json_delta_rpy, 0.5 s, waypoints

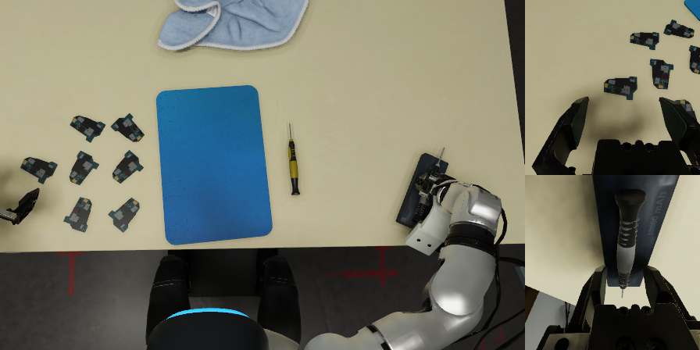R 279 -402 35, 31 -15 -94, 43 90 0, 38. L 283 352 70, 70 -27 -66, -35 -94 1, 81. Camera 154 -1 855, 18 -9 -98, -2 -100 9

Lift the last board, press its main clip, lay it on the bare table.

{"right": {"position": {"x": 0.0, "y": -1.2, "z": 26.6}, "rotation": {"roll": 0.1, "pitch": -0.2, "yaw": -0.4}, "grip": 0.57}, "left": {"position": {"x": 0.2, "y": 0.2, "z": 0.1}, "rotation": {"roll": 0.0, "pitch": -0.1, "yaw": 0.0}, "grip": 1.00}}
